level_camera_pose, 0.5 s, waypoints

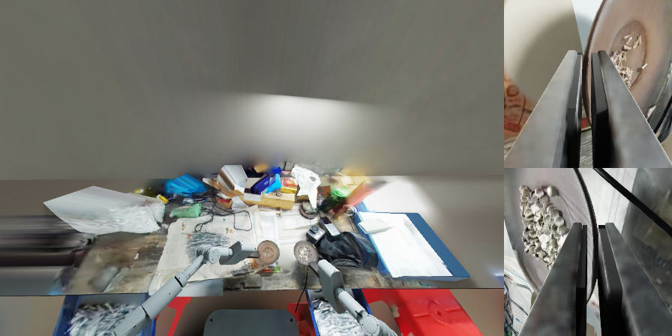R 281 873 236, -21 69 70, 19 73 -66, 4. L 26 916 296, 70 69 19, 66 -73 18, 4. Base. Camera 971, 0 71 70, 100 0 0
R570718309479569570519573434004 L506729324570569519566427518004 B500500500

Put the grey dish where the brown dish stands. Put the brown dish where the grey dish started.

R570718309480568570519573434000 L533729324570568519566427518000
